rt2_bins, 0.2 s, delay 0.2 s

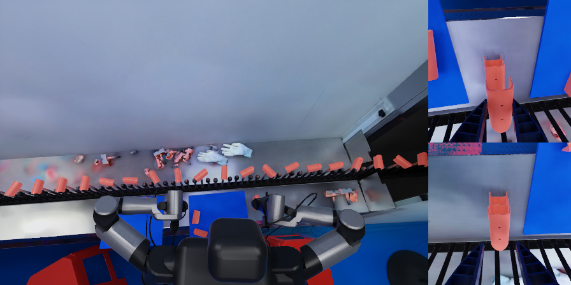R 300 -207 107, 29 4 -96, -10 100 2, 41. L 258 250 98, 13 17 -98, -11 98 16, 31. Camera 58 26 1291, 45 2 -89, 2 -100 -1

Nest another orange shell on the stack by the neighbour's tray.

0 121 142 125 126 133 154 149 128 128 128 128 128 128 204
